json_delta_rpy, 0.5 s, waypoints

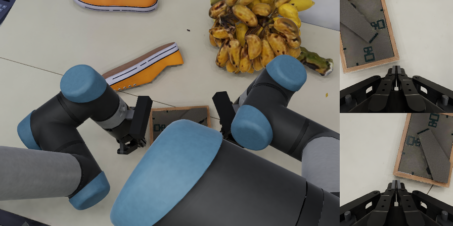R 471 -166 54, -18 27 -95, 83 56 0, 1. L 397 32 54, 4 -32 -95, -99 -11 -1, 1. Camera 100 -140 941, 40 13 -91, 30 -95 0

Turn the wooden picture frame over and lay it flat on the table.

{"right": {"position": {"x": -0.7, "y": 0.1, "z": -5.9}, "rotation": {"roll": 0.0, "pitch": 0.0, "yaw": 0.1}, "grip": 0.00}, "left": {"position": {"x": 0.1, "y": -0.1, "z": -6.1}, "rotation": {"roll": 0.0, "pitch": 0.0, "yaw": 0.1}, "grip": 0.00}}
